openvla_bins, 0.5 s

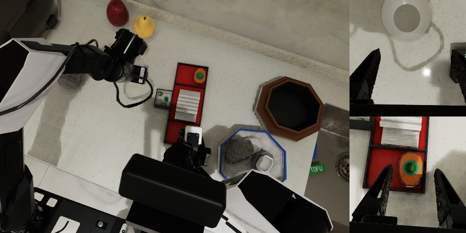R 47 62 716, 11 -56 82, 99 15 -3, 48. L -130 -129 760, 7 -12 99, 98 21 -4, 81. Camera 781, 1 -28 -96

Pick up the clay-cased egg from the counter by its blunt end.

128 128 128 128 128 128 118 82 127 128 111 123 129 207
